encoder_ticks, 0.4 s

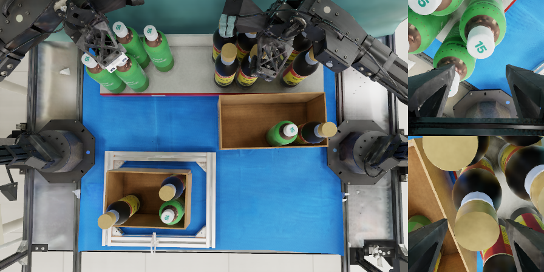R joints -34 6 -10 4 84 -19, 228 -114 274, 4 17 -98, 96 -27 0, 53. L joints 43 -5 -2 0 97 3, 227 229 302, 1 0 -100, -76 -65 0, 46. Camera 3 2 870, 6 2 -100, 0 -100 -2
1657,2116,1939,2091,3007,1832,53,2542,1986,2021,2047,3155,2086,46

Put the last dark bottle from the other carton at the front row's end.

1655,2146,1771,2090,3146,1838,54,2542,1986,2021,2047,3155,2086,47
